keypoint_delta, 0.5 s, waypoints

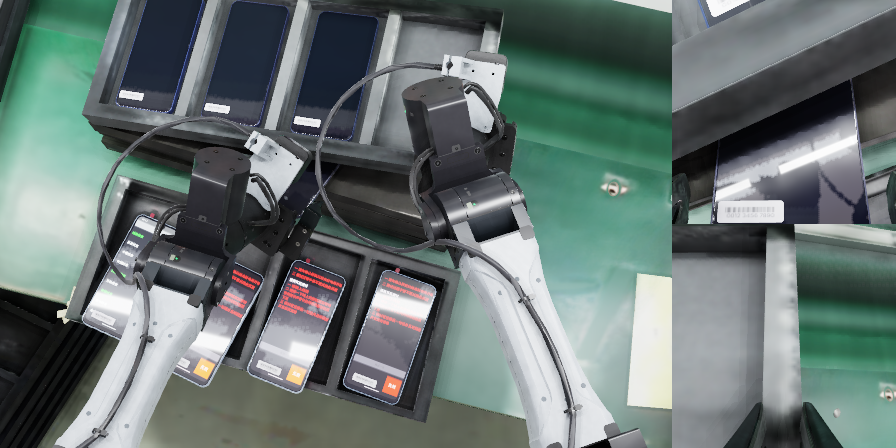R 157 889 349, 27 68 68, 96 -17 -21, 19. L -66 980 294, 40 71 58, 82 0 -57, 98. Camera 1134, 0 97 24, 100 0 0

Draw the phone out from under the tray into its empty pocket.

R499487496524487504488493512 L500506500500500500500500500
